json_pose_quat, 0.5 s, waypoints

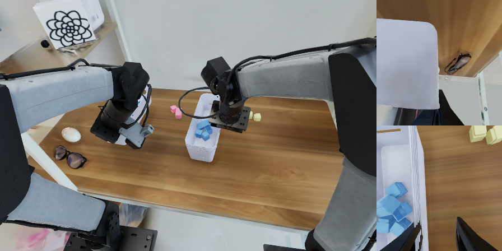R 337 -34 74, 39 1 -92, -16 -98 -8, 40. L 245 307 122, 18 61 -77, -98 13 -13, 1. Camera -111 -11 550, 67 15 -73, 14 -99 -7
{"right": {"position": [0.337, -0.034, 0.074], "rotation": [0.023, -0.976, 0.087, -0.199], "gripper": 0.040}, "left": {"position": [0.245, 0.307, 0.122], "rotation": [0.292, -0.637, 0.692, 0.174], "gripper": 0.001}}

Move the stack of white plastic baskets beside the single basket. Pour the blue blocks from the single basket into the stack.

{"right": {"position": [0.337, -0.085, 0.160], "rotation": [0.028, -0.975, 0.061, -0.214]}, "left": {"position": [0.254, 0.221, 0.155], "rotation": [0.190, -0.667, 0.716, 0.081], "gripper": 0.000}}
